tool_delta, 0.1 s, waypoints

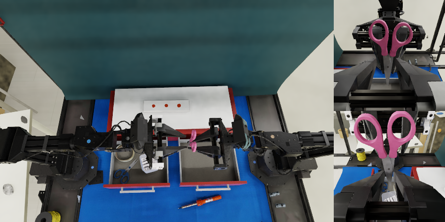R 73 605 158, -99 13 -2, -2 0 100, 12. L 44 574 160, 99 13 4, 4 0 -100, 27. Camera 1012, 0 91 41, 100 0 0

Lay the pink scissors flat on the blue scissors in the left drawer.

R500500500500500500488 L497503504500499499499
